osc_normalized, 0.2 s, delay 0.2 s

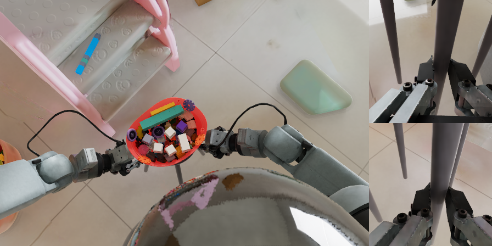R 317 -89 280, 44 66 -60, 86 -51 7, 14. L 325 37 286, -4 -83 -56, -100 5 0, 16. Camera 119 14 1236, 26 -11 -96, -37 -93 0

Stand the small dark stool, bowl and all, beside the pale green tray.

[0.009, -0.013, 0.001, 0.000, 0.000, 0.000, 1.00, 0.012, -0.013, 0.000, 0.000, 0.000, 0.000, 1.00]
